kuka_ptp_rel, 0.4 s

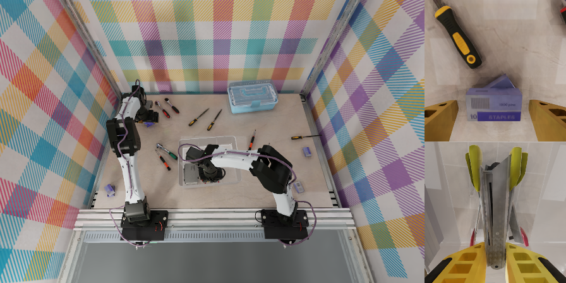R joints 63 114 81 -57 0 56, 172 16 39, -1 0 -100, 10 -99 0, 16. L joints 7 140 121 -59 2 7, 518 366 30, 20 -1 -98, -1 -100 0, 73. Camera -162 6 950, 51 0 -86, 0 -100 -1

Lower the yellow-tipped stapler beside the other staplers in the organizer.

R: PTP_REL {A1 0.00, A2 0.01, A3 0.25, A4 0.01, A5 0.00, A6 -0.13}
R: GRIP(31.0)
L: GRIP(74.0)
